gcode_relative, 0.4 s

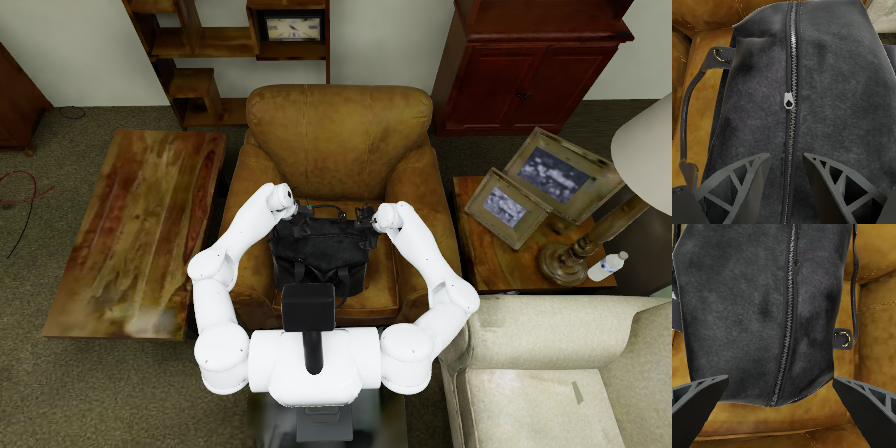R 520 -143 487, 25 38 -89, 96 6 29, 86. L 543 50 476, 8 -37 -92, -100 -5 -6, 35. Camera -177 -36 1755, 50 -1 -87, -1 -100 1

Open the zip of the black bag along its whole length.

T1 G91 G1 X-4.1 Y-24.0 Z1.7 A0.9 B-1.2 C0.0 S87.3
T2 G91 G1 X2.9 Y-19.9 Z-7.4 A0.0 B0.0 C0.0 S34.3
